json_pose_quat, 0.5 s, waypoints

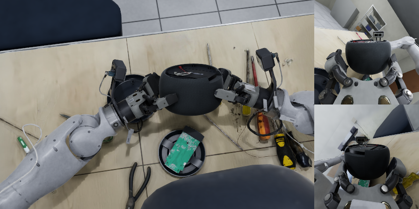R 451 -133 137, 42 90 12, 65 -21 -73, 118. L 456 -26 136, 36 -93 12, -66 -16 74, 120. Camera 176 47 856, 31 -4 -95, -14 -99 0
{"right": {"position": [0.451, -0.133, 0.137], "rotation": [0.622, -0.655, -0.100, -0.417], "gripper": 0.118}, "left": {"position": [0.456, -0.026, 0.136], "rotation": [0.638, 0.653, -0.120, 0.391], "gripper": 0.120}}

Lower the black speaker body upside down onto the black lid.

{"right": {"position": [0.443, -0.129, 0.145], "rotation": [0.649, -0.674, 0.062, -0.347], "gripper": 0.113}, "left": {"position": [0.445, -0.032, 0.144], "rotation": [0.653, 0.677, 0.052, 0.335], "gripper": 0.113}}
